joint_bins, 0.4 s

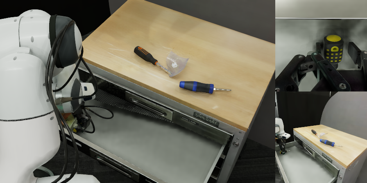R joints 40 36 -3 -131 3 167 34, 407 297 -194, -1 -2 -100, -1 100 -2, 53. Camera -143 -313 889, 57 35 -74, 52 -85 0

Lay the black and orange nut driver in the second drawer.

128 128 128 128 128 128 128 151
